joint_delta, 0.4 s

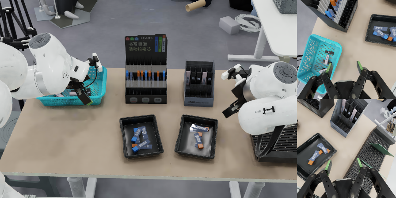R joints 18 -17 3 -157 2 171 -19, 484 -233 117, 49 18 -85, 59 -79 17, 81. L joints -34 -9 26 -142 -13 155 67, 541 315 117, 33 -24 -92, -86 -47 -19, 82. Camera -405 53 968, 74 2 -68, 3 -100 0

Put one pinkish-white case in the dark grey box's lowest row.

R500500500500500500500501 L502576563619444384714500
